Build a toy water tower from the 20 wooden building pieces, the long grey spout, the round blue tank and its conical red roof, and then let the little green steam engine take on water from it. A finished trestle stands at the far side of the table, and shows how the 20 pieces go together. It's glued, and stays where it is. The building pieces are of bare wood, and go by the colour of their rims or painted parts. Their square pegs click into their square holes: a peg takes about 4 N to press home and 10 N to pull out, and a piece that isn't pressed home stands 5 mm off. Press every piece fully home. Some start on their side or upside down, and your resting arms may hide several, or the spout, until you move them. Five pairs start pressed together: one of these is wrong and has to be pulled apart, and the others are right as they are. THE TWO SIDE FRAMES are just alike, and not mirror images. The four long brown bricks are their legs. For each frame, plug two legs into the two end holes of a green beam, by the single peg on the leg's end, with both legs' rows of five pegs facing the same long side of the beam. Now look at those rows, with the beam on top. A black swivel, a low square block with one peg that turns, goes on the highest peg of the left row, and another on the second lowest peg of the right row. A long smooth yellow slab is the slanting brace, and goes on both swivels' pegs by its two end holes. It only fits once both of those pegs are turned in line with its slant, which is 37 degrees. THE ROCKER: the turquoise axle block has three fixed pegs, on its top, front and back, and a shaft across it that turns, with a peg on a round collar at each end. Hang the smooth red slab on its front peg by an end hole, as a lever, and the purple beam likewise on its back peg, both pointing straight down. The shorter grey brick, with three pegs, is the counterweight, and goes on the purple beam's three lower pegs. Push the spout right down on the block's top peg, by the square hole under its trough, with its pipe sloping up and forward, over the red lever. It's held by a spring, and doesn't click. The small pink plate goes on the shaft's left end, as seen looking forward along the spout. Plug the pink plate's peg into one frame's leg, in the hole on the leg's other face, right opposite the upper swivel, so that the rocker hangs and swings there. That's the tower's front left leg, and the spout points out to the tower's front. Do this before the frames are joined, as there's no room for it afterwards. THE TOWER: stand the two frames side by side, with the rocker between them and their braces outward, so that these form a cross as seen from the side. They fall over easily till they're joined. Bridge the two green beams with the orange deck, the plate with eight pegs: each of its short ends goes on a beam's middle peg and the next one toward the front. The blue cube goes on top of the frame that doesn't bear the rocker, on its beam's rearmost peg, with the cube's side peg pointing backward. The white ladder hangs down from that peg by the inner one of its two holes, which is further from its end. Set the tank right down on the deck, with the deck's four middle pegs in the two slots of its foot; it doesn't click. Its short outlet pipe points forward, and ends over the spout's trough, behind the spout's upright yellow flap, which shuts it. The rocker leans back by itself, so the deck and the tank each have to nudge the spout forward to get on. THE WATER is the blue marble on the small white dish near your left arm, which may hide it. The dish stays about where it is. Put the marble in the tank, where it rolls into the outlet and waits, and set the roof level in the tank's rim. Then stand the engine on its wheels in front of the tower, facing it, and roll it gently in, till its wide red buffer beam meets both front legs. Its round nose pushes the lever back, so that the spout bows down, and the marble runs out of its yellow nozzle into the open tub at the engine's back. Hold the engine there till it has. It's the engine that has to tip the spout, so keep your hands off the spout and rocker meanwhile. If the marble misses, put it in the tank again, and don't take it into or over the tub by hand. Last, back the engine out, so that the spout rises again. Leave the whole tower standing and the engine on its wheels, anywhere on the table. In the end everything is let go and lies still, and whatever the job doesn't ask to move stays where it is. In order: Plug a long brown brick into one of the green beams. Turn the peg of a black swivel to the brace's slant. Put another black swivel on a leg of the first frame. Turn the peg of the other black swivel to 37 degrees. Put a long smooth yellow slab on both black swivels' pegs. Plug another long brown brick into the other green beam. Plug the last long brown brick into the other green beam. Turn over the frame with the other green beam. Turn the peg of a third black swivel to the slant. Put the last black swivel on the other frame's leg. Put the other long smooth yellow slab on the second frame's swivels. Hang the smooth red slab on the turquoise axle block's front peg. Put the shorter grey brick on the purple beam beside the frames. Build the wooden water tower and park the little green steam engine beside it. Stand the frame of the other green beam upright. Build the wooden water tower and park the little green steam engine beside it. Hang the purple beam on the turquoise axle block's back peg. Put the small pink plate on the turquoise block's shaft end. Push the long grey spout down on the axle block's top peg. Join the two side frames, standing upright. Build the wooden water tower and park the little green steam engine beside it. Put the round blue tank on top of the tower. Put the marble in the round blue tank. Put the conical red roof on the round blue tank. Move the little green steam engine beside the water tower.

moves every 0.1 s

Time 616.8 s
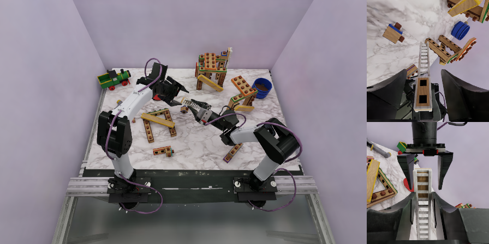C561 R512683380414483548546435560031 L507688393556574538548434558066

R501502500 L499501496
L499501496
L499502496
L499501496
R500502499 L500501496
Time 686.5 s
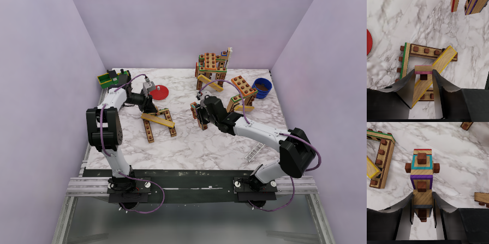C561 R528703376463561571587496549031 L474707386583553519540470413031

R502498498 L581471506493485489490
R501498500 L576467498494487488490
L572465492495488487490
L560468494497490488490
R499498501 L552470496499492490490
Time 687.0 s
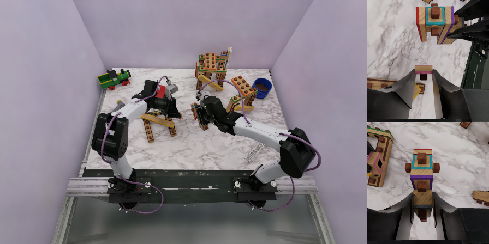C561 R528703376465562570587495549031 L504704376587546515540450423031

R499498501 L539473510503493493490
R499498500 L529476519506494495490
L517479522508494497490
L509481523509495498490
L505482523509495499490
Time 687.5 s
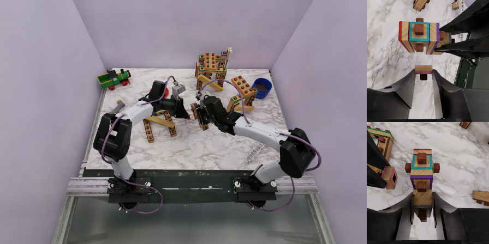C561 R528703376465562570587495549031 L512702375589544515539445426031

L504482522510496499490
L504482522510496499490
L504482522510496499490
L504484519509497499490
L503489513507498499490
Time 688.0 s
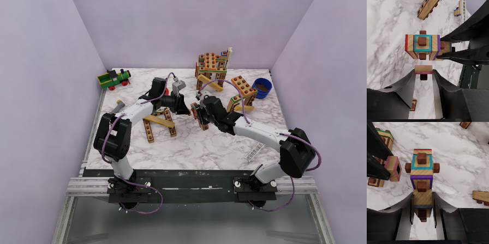C561 R528703376465562570587495549031 L513698380589542520541451423031

L501496506503499500490
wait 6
L500501498
L500501498
L500501498
L500501498
L500501498
L500501498
hold
hold
hold
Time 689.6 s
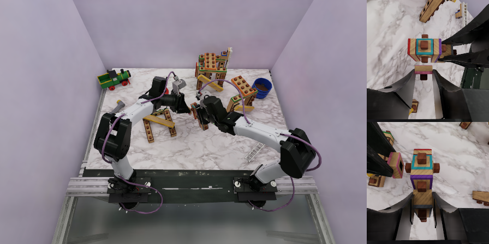C561 R528703376464562570587495549031 L513698381588542522542452423031

L502501499
L504502499
L504502500
L502502501
L500501502
L500500503
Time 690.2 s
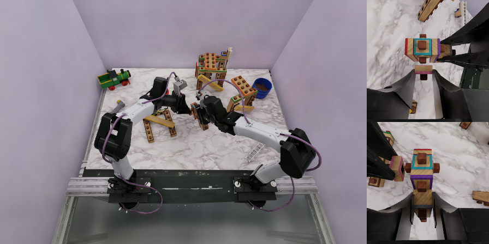C561 R528703376464561570587495549031 L514698380588542520541451423031

L500500503
L500500503
L500500503
L500500503
L500499502
L499499502
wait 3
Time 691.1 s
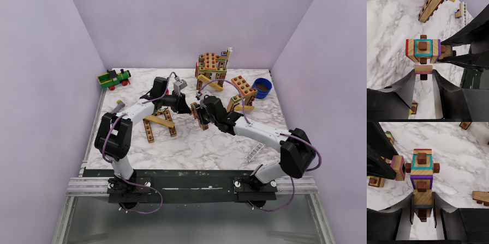C561 R528703376464561570587495549031 L514698380588542521541452423031

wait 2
L501500500
L502500501
L503500501
L502499501
L502500501
L502499501
L502499500
L502499500
L502499501
L502499501
L503499501
L503499500
L503499501
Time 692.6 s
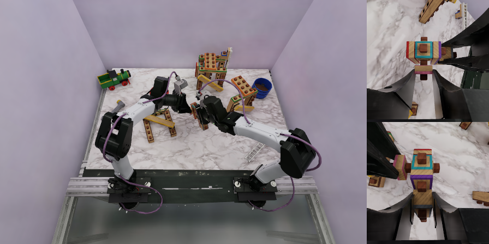C561 R528703376464561570587495549031 L515698381588542521541452423031

L503499502500501500490
L502500501
hold
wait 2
R492500495499496502490 L505496504503500499490
R484499491497492505490 L510491509506500498490
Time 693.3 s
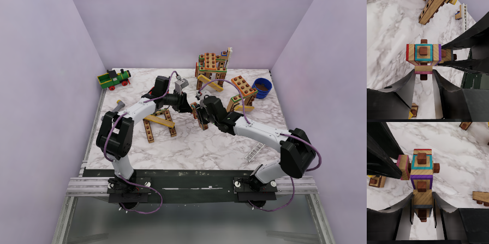C561 R528702376464561571587495549031 L516698382588542521541452423031

R472498482496486508490 L513484513510501496490
R461497474494481511490 L516477516514501494490
R454495468493478513490 L517472516516501493490
R448495463492474514490 L518468516517501493490
R449495463492474514490 L517468516517501493490
R449494464493475513490 L517469516517501493490
R453495466493477512490 L516471515516501494490
R457496469494479510490 L516474513514501494490
R470498479496486507490 L511482509509501496490
R484499489499492503490 L507490505505500498490
R494500496500497501490 L503496502502500499490
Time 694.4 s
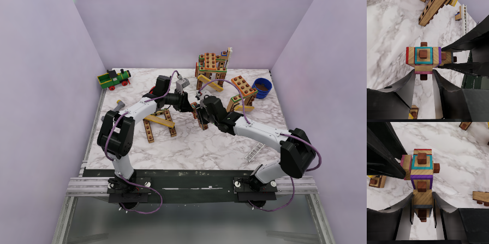C561 R528702376464561571587495548031 L517698382589541521541452422031

R504501502501501499490 L499501500499499501490
R503501501
R502501501
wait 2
L499500500500500500524
L499500500500500500524
L499500500500500500523
